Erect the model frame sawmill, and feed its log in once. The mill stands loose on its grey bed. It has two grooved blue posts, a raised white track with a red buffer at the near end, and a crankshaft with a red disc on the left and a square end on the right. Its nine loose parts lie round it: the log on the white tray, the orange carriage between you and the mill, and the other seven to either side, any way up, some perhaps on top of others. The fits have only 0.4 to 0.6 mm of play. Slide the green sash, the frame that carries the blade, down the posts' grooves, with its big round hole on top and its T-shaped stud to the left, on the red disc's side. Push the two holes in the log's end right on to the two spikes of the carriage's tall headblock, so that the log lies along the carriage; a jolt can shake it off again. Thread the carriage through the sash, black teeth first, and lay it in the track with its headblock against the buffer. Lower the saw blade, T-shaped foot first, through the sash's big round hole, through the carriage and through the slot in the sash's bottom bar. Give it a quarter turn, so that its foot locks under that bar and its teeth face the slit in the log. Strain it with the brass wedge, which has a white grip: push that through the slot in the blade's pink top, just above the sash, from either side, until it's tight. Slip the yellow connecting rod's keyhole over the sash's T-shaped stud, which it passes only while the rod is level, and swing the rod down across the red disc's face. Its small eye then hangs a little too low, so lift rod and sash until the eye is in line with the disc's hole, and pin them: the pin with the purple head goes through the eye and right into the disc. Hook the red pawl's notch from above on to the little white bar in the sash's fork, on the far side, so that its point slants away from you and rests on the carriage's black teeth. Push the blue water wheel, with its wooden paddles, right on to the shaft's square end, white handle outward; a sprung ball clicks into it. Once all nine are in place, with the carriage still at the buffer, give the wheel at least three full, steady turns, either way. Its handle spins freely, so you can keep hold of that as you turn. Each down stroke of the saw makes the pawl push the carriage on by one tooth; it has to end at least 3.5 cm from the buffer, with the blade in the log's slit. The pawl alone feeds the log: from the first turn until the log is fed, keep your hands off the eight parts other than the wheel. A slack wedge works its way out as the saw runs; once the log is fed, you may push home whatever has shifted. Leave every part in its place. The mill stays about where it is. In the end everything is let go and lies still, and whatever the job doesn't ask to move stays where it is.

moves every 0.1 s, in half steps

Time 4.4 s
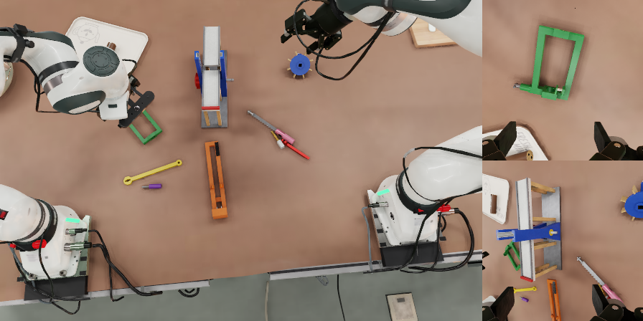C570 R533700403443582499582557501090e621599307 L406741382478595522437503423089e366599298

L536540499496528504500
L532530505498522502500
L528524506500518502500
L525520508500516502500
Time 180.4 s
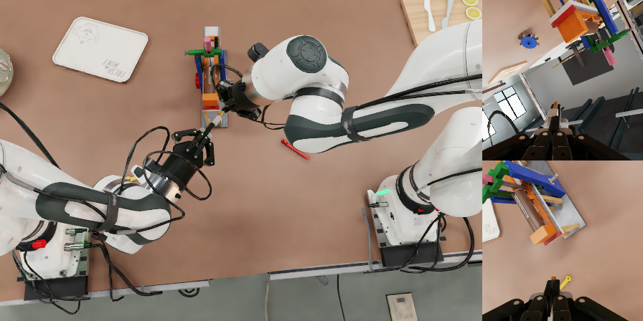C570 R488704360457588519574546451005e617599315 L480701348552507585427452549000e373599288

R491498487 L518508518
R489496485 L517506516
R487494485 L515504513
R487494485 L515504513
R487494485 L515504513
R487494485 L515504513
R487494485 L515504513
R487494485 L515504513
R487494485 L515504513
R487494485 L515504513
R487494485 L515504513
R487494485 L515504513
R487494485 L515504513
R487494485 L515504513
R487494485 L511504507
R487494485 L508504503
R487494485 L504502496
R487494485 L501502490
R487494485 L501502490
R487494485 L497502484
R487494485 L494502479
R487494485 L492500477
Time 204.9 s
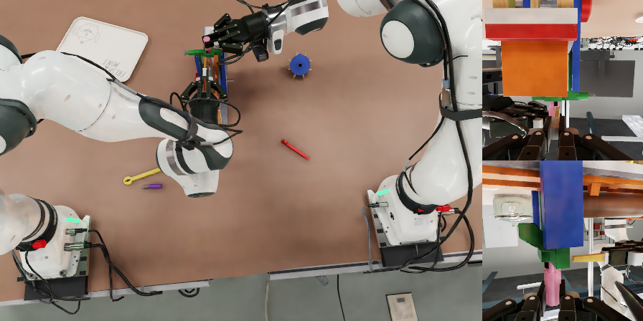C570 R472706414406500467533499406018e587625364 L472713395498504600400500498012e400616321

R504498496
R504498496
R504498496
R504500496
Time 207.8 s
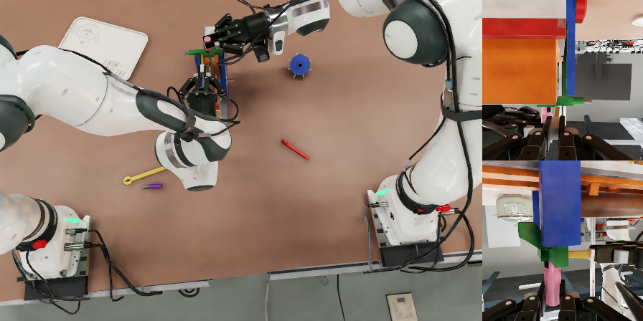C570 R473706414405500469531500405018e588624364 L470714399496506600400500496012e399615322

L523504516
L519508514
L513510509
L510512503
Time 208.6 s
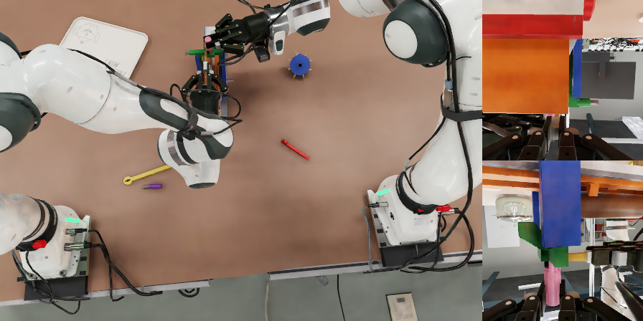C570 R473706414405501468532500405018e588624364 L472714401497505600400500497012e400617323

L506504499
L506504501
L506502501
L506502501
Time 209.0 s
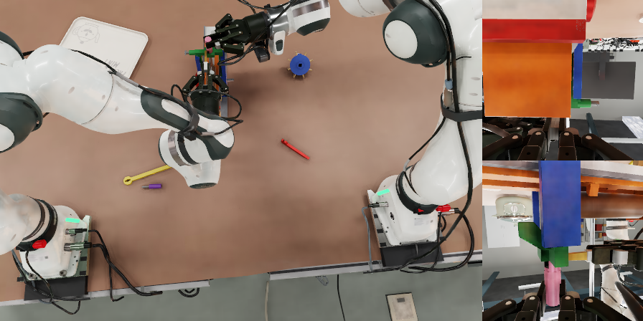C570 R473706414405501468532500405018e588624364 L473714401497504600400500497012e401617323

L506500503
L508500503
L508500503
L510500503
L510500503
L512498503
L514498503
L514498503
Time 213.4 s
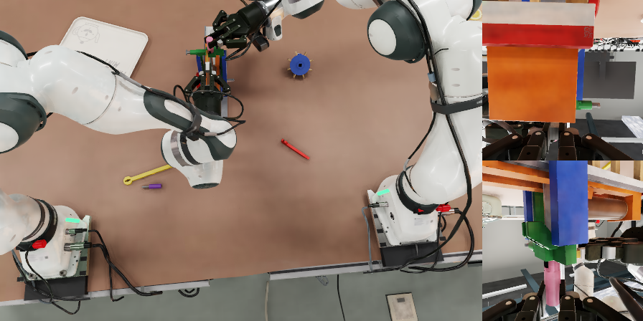C570 R474706413418501443557500418018e585635372 L474715401497504600400500497013e402618324

R490500499498448500490 L504500518
R490500499498462500490 L504500518
R492500501498474500490 L506500519
R494500501498486500490 L507498513
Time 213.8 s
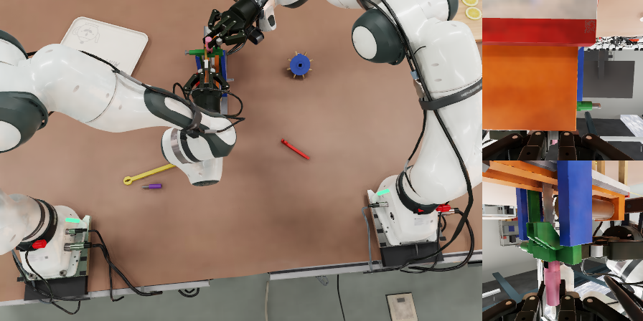C570 R474706413429500430570500429018e582645378 L473715403496503600400500496013e402618324

R494500501500492500490 L509498507
R494500501 L510498505
R496500504 L510498503
R494500503 L510498503
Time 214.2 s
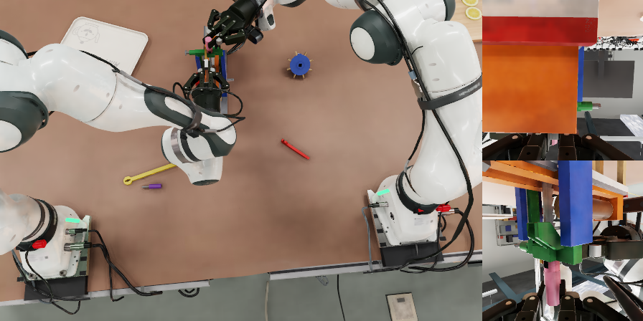C570 R474706412430500428572500430018e582647378 L473715404496503600400500496013e402618324

R494500503 L510498503
R494500503 L510498503
R494500503 L510498503
R494500503 L508498501
R494500503 L504498500
R494500503 L500498498
R494500503 L498498496
R494500503500512500490 L495498493
R494500503500526500490 L491496493
R493500505500540500490 L493496485
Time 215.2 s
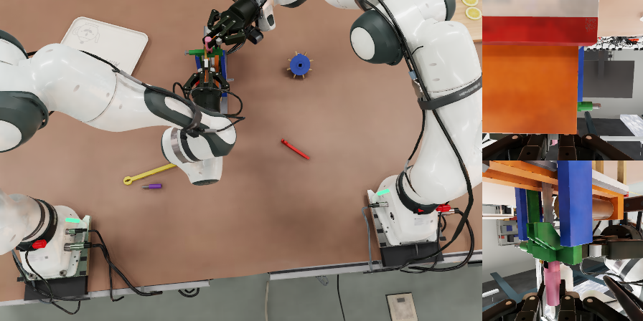C570 R473706413428499430570499428018e582645378 L473715404496503600400500496013e402618324

R494500503502552500490 L494494477
R496500504504558500490 L497492470496506500490
R498500504504562498490 L499490462496506500490
R498500504504560498490 L502490456496506500490
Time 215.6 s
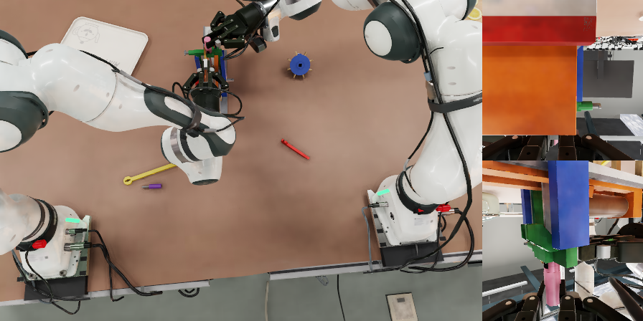C570 R473706413415498447553498415018e585635372 L472715404496503600400499496013e402618324

R500500504504556496490 L502488450496506500490
R500500504506548497490 L502488450496506500490
R500500502504534496490 L505486446
R502500502504522496490 L507486442
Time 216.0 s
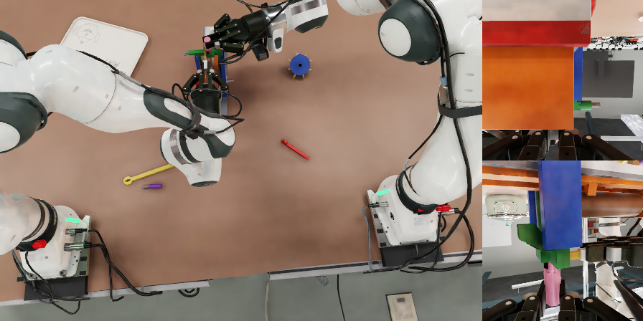C570 R473706413407498463537498407018e587626366 L473715403496504600400499496013e402618324

R502498500504514496490 L507484444
R500500502504512498490 L505484448
R500500502504512498490 L504484454
R500500502504510498490 L501484462
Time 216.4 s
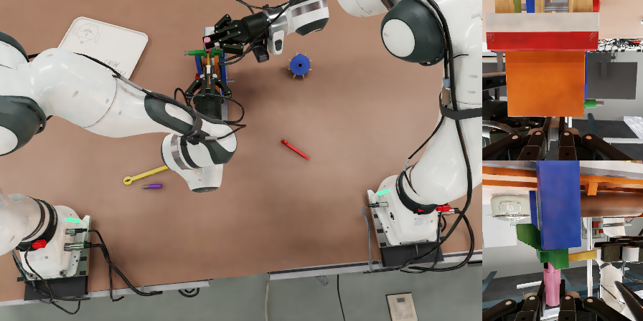C570 R472706413406499467533498406018e587625365 L476715398499505600400499499012e402618323

R502500502504506498490 L488482475
L477482488
L472482494
L472484494
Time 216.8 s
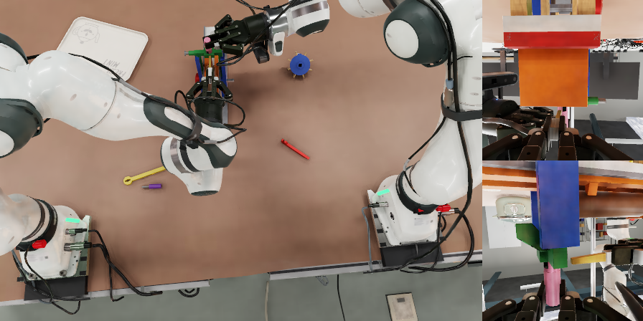C570 R472706413405500469531499405018e588623364 L475714396499505600400499499012e402617321

L478488496
L486494497
L494500499
L500504502
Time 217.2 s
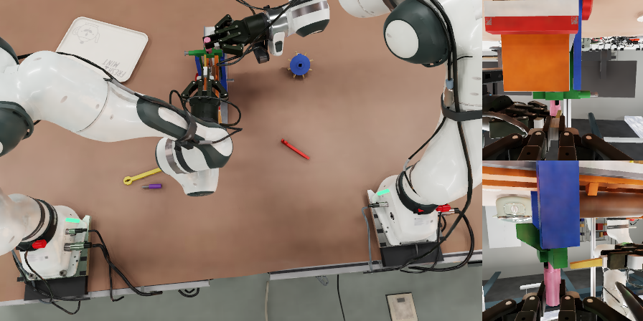C570 R472706413405500469531499405018e588623364 L473712396499505600400499499012e400615320

L504506502
L504506502
L506506501
L506506501
L504506500
L504504502
L504504502
L504504502
L504504502
L504504502
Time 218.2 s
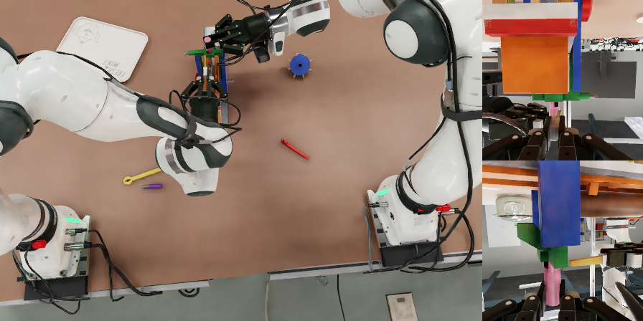C570 R473706413405500469531500405018e588623364 L473713396499505600400499499012e400615320

L504504502
L504502502
hold
hold
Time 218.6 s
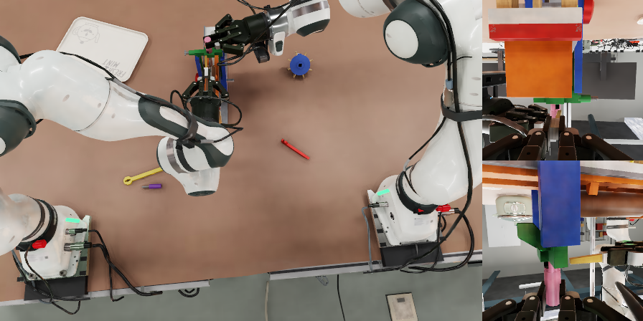C570 R473706413405500469531500405018e588623364 L473713396498506600400499498012e400615320

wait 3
L500498504498502500490
L501498508496506502490
L503498510494508503490
L503498512492510503490
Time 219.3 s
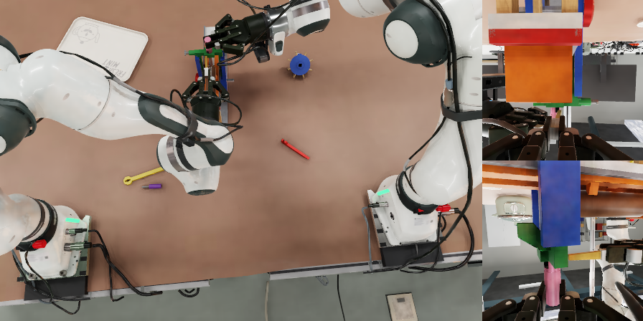C570 R473706413405500469531500405018e588623364 L473715396499508600400499499012e400615321

L505492512494510503490
L505486512498510504490
L505484510500508502490
L505486509502508502490
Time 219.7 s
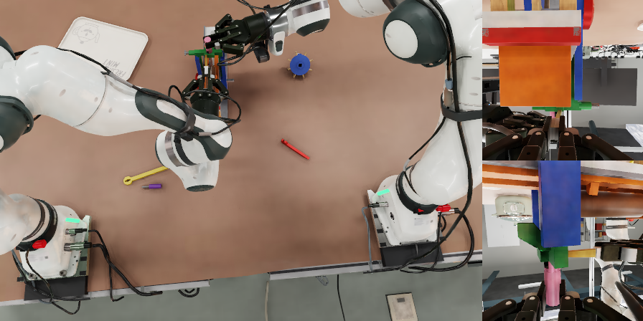C570 R473706413405500468532500405018e588624364 L473715398499510600400499499012e399615321

L508488505502508502490
L508488505500508502490
L508488505500508502490
L508488505500508502490
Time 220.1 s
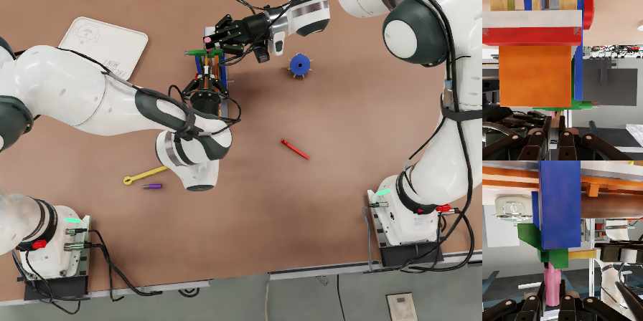C570 R473706413405500468532500405018e588624364 L473715398499510599400499499012e399615321

L506488505502508502490
L504488504502506502490
L500490502502506502490
L496492502
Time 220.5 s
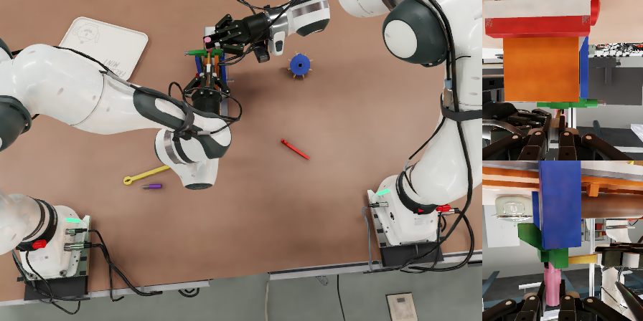C570 R473706413405500468532500405018e588624364 L475714399502510600400499502012e398614321

L492496497
L493500493
L497502494
L501502494
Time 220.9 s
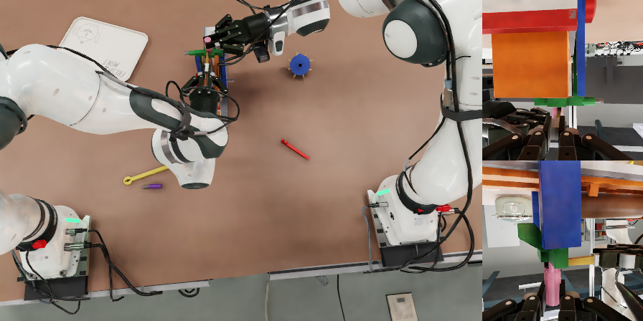C570 R473706413405500468532500405018e588624364 L474714399503509600400498503012e397613320

L502502496
L504502498
L504502498
L504502498
L504502498
L504502498
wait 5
L500504502
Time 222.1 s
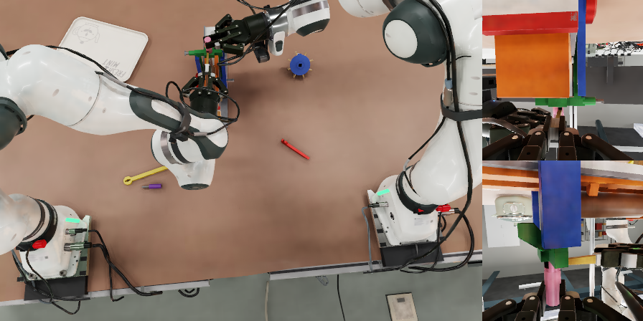C570 R473706413405500468532500405018e588624364 L474714399503509600400498503012e397613320

L500504504
L499506506
L499506506
L501506508
L501506510
L501506510
L501506512
L501508514
L499508514
L499508514
L499508512
L501508512
L501508512
L501508510
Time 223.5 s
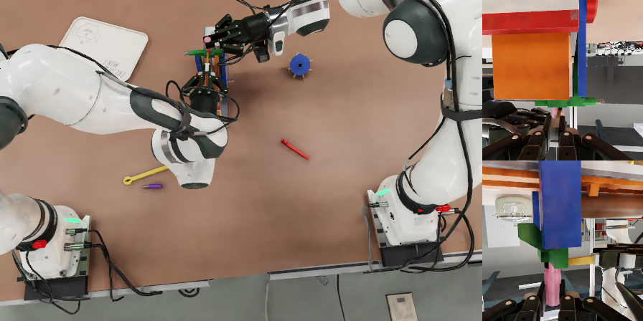C570 R473706414405500468532500405018e588624364 L474714400503509600400498503012e397614320

L501506508
L502504504
hold
hold
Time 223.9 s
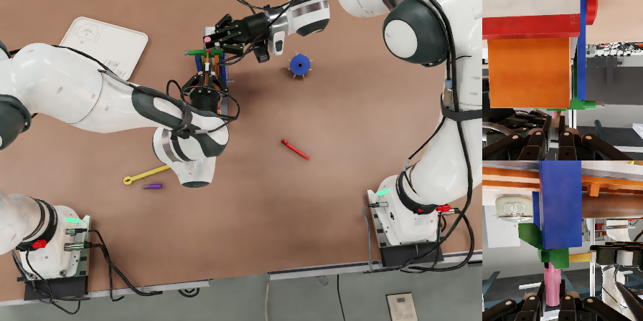C570 R473706414405500468532500405018e588624364 L474715401503509600400498503012e398614321

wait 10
R500498498500490500490
R500498498500482500490 L502498500498500500490
R500498498500472500490 L504498500
R500498498498466502490 L504498502
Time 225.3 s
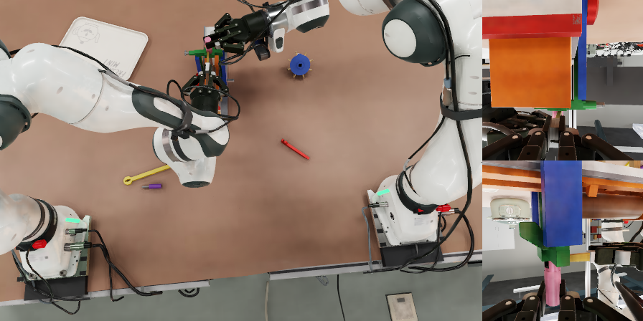C570 R473706413407502463537500407018e587625365 L474715401503509600400499503012e398614321

R500498500498462504490 L504500504
R498500500497460506490 L504500504
R498500500496460504490 L503500506
R500500500496460504490 L503500506
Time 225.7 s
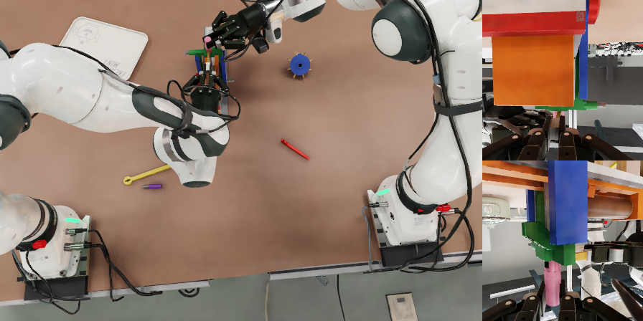C570 R473705413414502449551500414018e585631370 L474714401503509600400499503012e398614321

R500502500496460504490 L503502506
R500502500498460504490 L503502506
R500504500498460504490 L503504508
R500504500498462504490 L503504508
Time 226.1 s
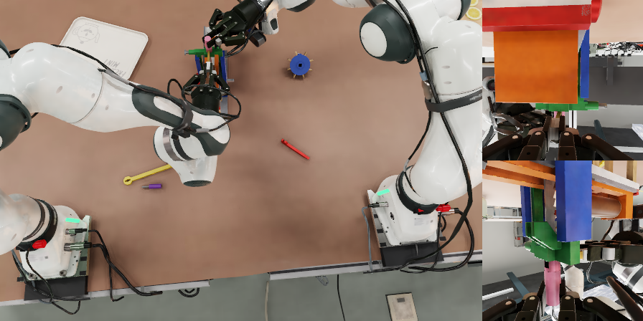C570 R473705413422502437563500422018e583638374 L475714401503509600400499503012e398614321

R498506502496470502490 L503506508
R498506502496480502490 L501506510
R498508500498486502490 L501508510
R498508500498492502490 L501508512
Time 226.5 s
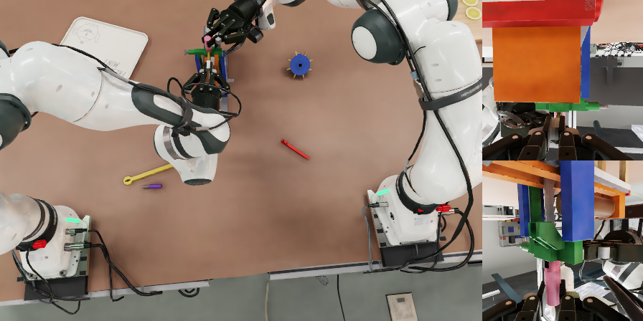C570 R473705413429501430570499429018e582645378 L475714402502509600400500502012e398614321

R498508500498494502490 L501508512
R498508500500494502490 L501508514
R500506500 L501508512
R500506500 L501506510
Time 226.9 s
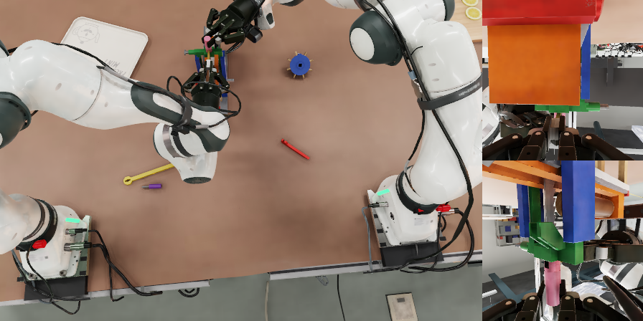C570 R473705413431500428572500431018e581647378 L475714403503510599400500503012e397614322

R500506502 L501506508
R498506502 L501506506
R498504502 L501504506
L501504506
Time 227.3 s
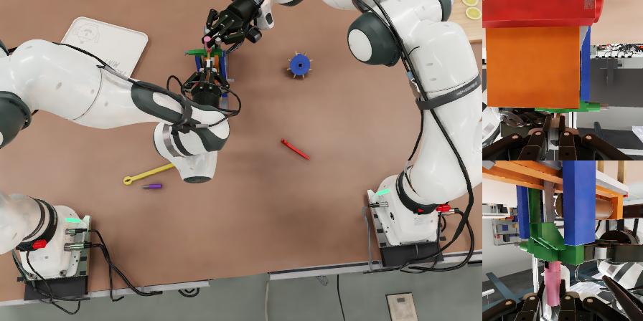C570 R473706413432499427573500432018e581649379 L475714403503510599400500503012e397614322

L501502506
L502502504
hold
hold
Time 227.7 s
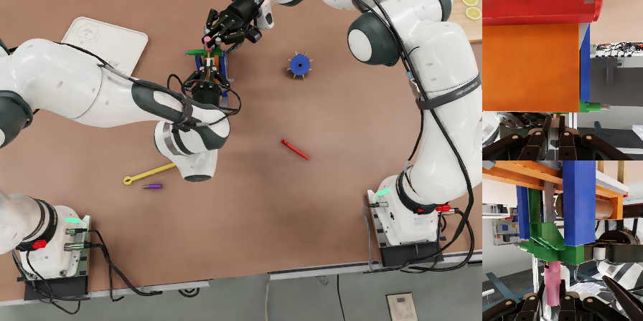C570 R473706413432499427573500432018e581649379 L475714404502510599400499503012e397615322

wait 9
L502500502
L501500508
L501500512
L500500518
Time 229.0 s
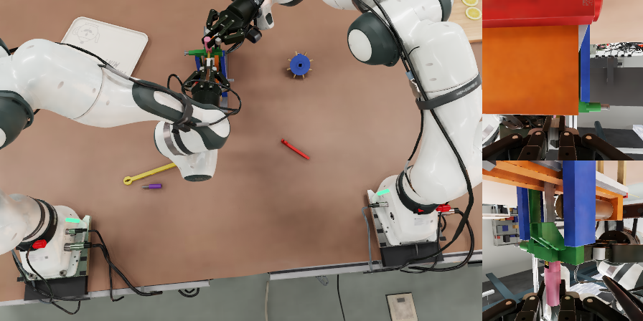C570 R473706413432500427573500432018e581649379 L475715404502510599400498503012e398615322

L500500522
L500500524
L500500518
L501500514
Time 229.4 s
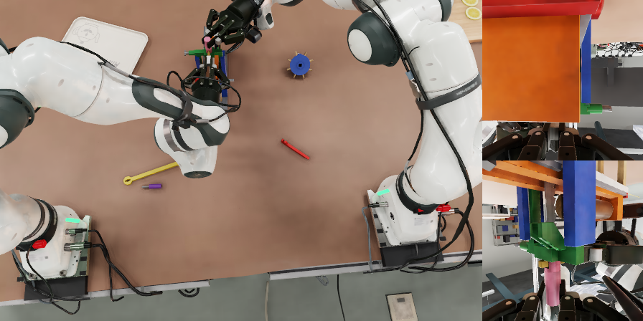C570 R473706413432500427573500432018e581649379 L475715407503510599400499503012e398615323

R499500494500500500490 L499500516
R499500486500498500490 L494498520500498500490
R500498478498496500490 L492496523
R500498472498494500490 L490494527500496500490
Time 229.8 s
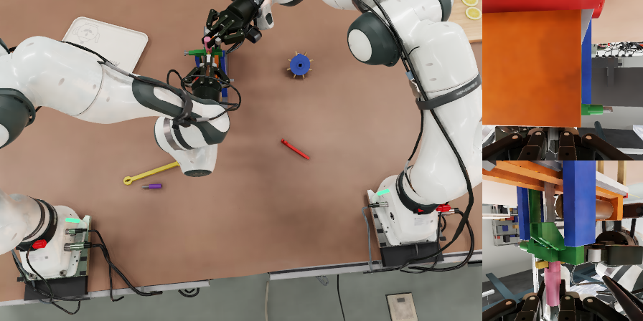C570 R473706413432500427573500432018e581649379 L475715407503510599400499503012e398615323

R501498466498492500490 L489494531
R500498460498488500490 L487492535500494500490
R500500456498488500490 L485492537
R500498450498484500490 L484490541502494500490
R501498444496482500490 L482490547502492498490
R501498442496482502490 L482490549502492498490
R501498444494484501490 L482490549502492498490
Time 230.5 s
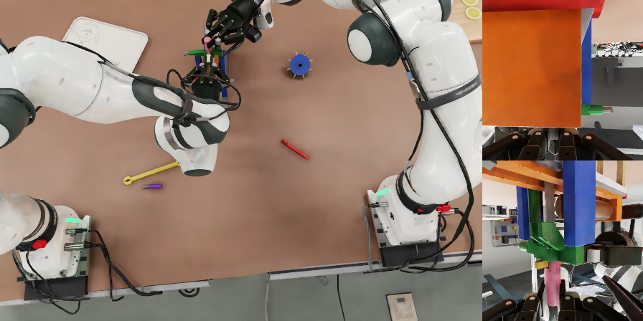C570 R473706412432501427573500432018e581649379 L475715408502510599400499503012e398615323

R501498444494486501490 L482490549502492498490
R501498444494488501490 L482490549502492498490
R501498444494492501490 L482490549502492498490
R501498444494492501490 L482490549502492498490
R501498444494494501490 L482490549502492498490
R501498444494492501490 L482490549502492498490
R501498444494490501490 L482490547502492498490
R501498444494490501490 L482490547502492498490
R501498444494490501490 L482490547502492498490
R501498444494490501490 L482490547502492500490
R501498444494490501490 L482490547502492500490
R501498444494490501490 L482490547502492500490
R501498444494490501490 L482490547502492500490
R501498444494490501490 L482490547502492500490
R501498444494490501490 L482490547502492500490
R500498454496492502490 L484492539502494500490
R501498462496494502490 L487494531
R501498464496494502490 L487494531
R501500470 L490494525500496500490
R500500476498496500490 L492496519
R500500482 L495498514
R500500482 L495498514
R499500488498498500490 L495498510500498500490
R501500494500500500490 L498500504
R500500496
R500500498500500500523 L500500502500500500514
R500500500500500500523 L500500500500500500514
R500500500500500500523 L500500500500500500514
